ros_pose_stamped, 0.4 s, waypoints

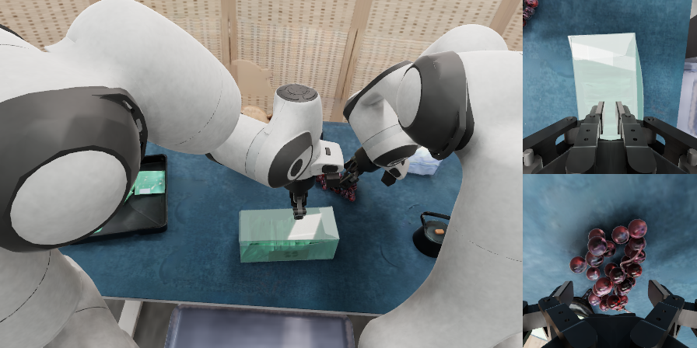R 566 -218 48, 21 42 -88, -89 45 0, 85. L 355 -73 159, -1 -12 -99, -100 -4 2, 14. Camera -129 15 832, 66 0 -75, 4 -100 3
right_pose: {position: {x: 0.5660, y: -0.2182, z: 0.0484}, orientation: {x: -0.509, y: 0.826, z: 0.128, w: 0.204}}
right_gripper: {position: 0.0846}
left_pose: {position: {x: 0.3550, y: -0.0732, z: 0.1593}, orientation: {x: 0.722, y: -0.690, z: 0.035, w: 0.047}}
left_gripper: {position: 0.0141}

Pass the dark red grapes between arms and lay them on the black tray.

right_pose: {position: {x: 0.5744, y: -0.2057, z: 0.0226}, orientation: {x: -0.509, y: 0.826, z: 0.128, w: 0.206}}
right_gripper: {position: 0.0850}
left_pose: {position: {x: 0.4141, y: -0.1101, z: 0.1684}, orientation: {x: 0.640, y: -0.733, z: 0.139, w: 0.183}}
left_gripper: {position: 0.0723}
